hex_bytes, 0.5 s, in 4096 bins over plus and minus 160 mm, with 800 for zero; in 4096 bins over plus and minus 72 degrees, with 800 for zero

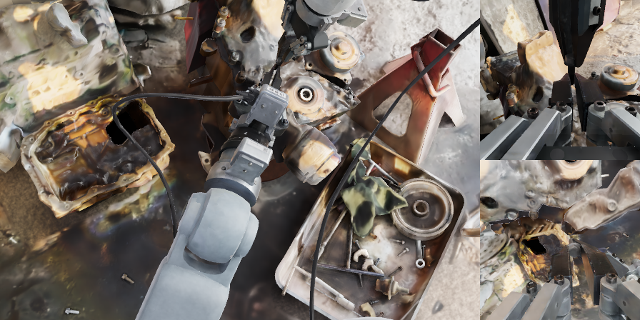R 67 681 475, -27 96 4, 32 13 -94, 13. L 58 702 469, 29 17 94, 90 27 -33, 6. Camera 1195, 0 92 40, 100 0 0

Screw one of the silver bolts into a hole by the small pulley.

8147F6808800800800FFF8018047F4800800800CE9
